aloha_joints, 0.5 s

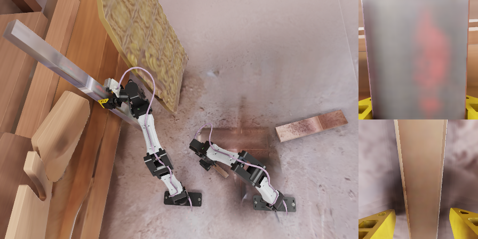R joints 57 119 81 -53 0 8, 199 85 14, -1 -1 -100, 76 -65 0, 52. L joints 22 109 108 12 -68 12, 390 553 460, 0 100 7, 100 1 -4, 58. Camera -120 0 1420, 37 18 -91, 7 -98 -17
[0.390, 1.896, 1.882, 0.203, -1.182, 0.216, 0.62, 1.003, 2.081, 1.410, -0.919, -0.003, 0.135, 0.55]

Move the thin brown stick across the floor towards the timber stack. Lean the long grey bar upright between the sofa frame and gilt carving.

[0.437, 1.867, 1.754, 0.280, -1.114, 0.162, 0.18, 1.003, 2.081, 1.408, -0.919, -0.003, 0.135, 0.56]
